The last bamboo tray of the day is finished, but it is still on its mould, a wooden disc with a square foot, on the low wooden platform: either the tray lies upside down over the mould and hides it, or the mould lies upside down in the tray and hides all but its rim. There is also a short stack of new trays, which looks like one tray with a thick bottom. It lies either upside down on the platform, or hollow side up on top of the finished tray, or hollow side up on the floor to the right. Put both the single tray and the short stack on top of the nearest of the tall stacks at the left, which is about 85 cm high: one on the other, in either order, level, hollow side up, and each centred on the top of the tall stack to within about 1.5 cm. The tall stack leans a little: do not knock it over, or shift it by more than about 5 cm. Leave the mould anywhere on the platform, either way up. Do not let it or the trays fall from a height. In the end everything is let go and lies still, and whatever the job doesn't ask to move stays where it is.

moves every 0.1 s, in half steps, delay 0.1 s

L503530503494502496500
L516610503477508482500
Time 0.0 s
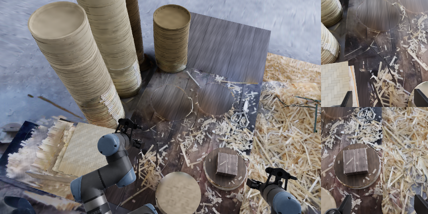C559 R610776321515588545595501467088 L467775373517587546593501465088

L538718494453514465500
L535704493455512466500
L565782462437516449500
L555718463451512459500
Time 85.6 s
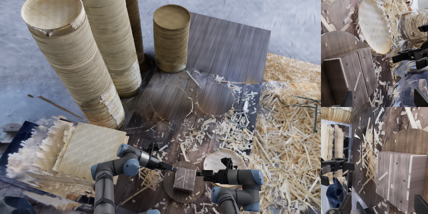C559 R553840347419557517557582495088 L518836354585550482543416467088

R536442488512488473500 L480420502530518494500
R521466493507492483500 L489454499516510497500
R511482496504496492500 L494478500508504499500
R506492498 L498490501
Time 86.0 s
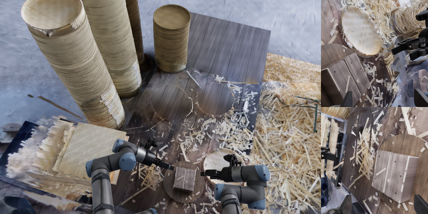C559 R558831346426566515567574503088 L515825355585550482537420452088

R504496499 L498496501
hold
hold
hold
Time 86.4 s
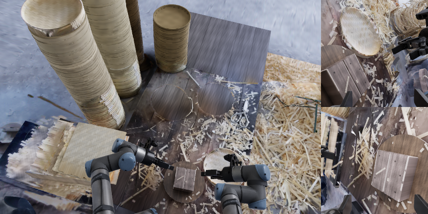C559 R558830346427567515568573504088 L515824355585550482537421451088

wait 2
R505508503495504497500
R523528505488512489500
R550558511474524479500
R585588514462538466500
R621614515451552453500
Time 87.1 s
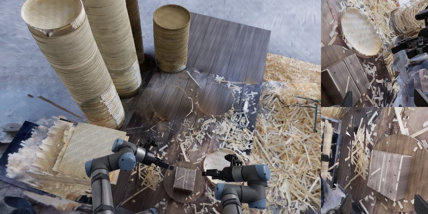C559 R561833346431570515571571498088 L515824355585550483537421451088

R654630515443566443500
R684638509440578433500
R703634503441586429500
R714620497446590425500
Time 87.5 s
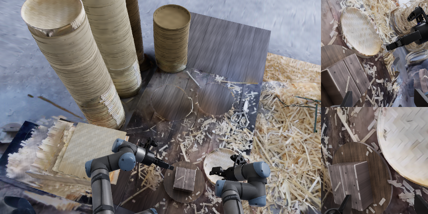C559 R578848348452587513579549465088 L515824355585550483537421451088

R712602491453588427500
R696580488463580432500
R667558489472568442500
R627538490481552456500
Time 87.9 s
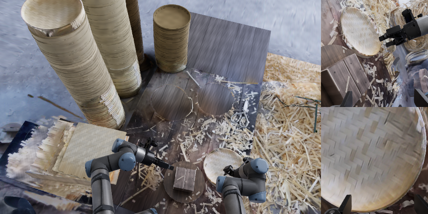C559 R602861348483598505570515430088 L515824355585550483537421451088

R582522492488534470500
R549512495494520483500
R524506496497510490500
R512504498498504494500
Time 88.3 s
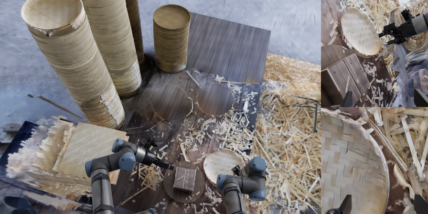C559 R614865347498600501558501419088 L515824355585550482537421451088

R506502500
R502502499
hold
hold
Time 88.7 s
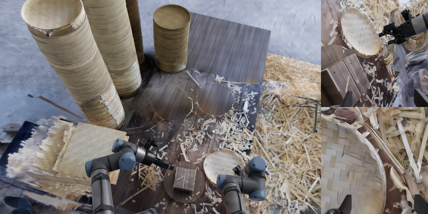C559 R616865346500600500557500418088 L515824355585550482537421451088

hold
hold
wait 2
R500502500501500502460
R501504497501500502460
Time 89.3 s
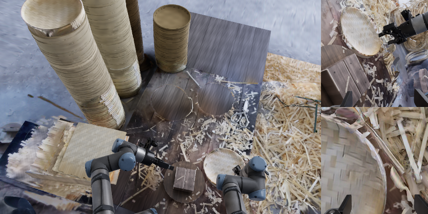C559 R616865347501600500557500418088 L515824355585550482537421451088

R501506497501500502460
R504508499
R504508499500500500464
R504508499500500500479
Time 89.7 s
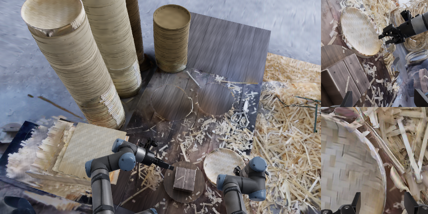C559 R616866346500600500557500418057 L515824355585550482537421451088

R504508499500500500494
R504506499
R504506499
R504506499
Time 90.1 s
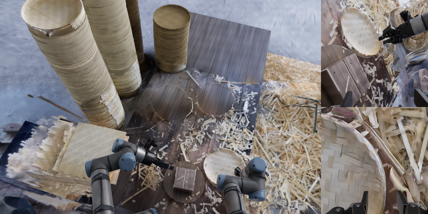C559 R616867346500600500557500418044 L515824355585550482537421451088

R504508499
R503508497
R503508497
R503508497
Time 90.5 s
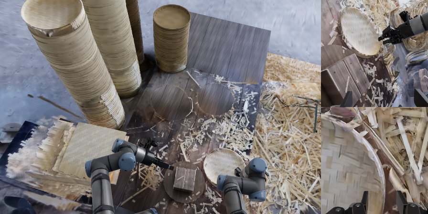C559 R616868346500600500557500418044 L515824355585550482537421451088

R504506499
R504506499
R504506499
R502506499
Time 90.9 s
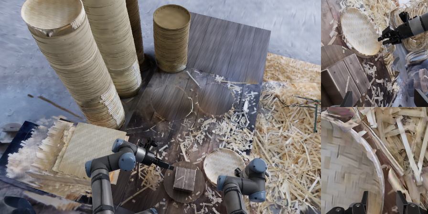C559 R616868345500600500557500418044 L515824355585550483537421451088

R502508499
R501508502
R501508502
R501508502
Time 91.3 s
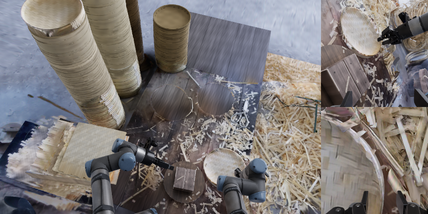C559 R617869345500600500557500418044 L515824355585550483537421451088

R500508500
R502508499
R502508499
R500508500
